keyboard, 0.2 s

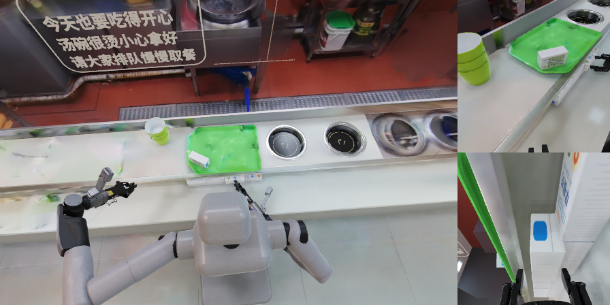R 17 1262 453, -59 -1 81, -1 100 1, 53. L -468 1064 379, 54 64 55, 72 0 -70, 10. Camera 1322, -2 89 46, 100 2 0

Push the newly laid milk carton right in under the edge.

R> s1 x40 L> x1
